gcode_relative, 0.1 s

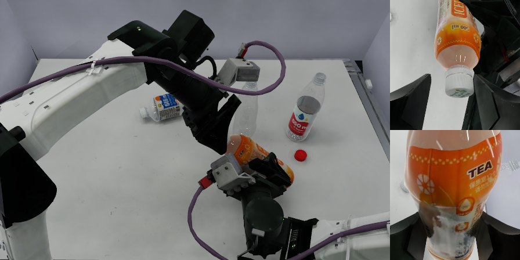R 241 -134 152, 100 2 -4, 4 -68 74, 53. L 251 -42 229, -11 -69 -72, -92 -21 34, 57. Camera -115 4 709, 63 0 -78, 0 -100 0

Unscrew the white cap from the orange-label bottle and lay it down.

T1 G91 G1 X0.0 Y0.0 Z0.0 A0.0 B0.0 C0.0 S13.0
T2 G91 G1 X0.6 Y-0.6 Z-1.3 A0.0 B0.0 C0.0 S57.1
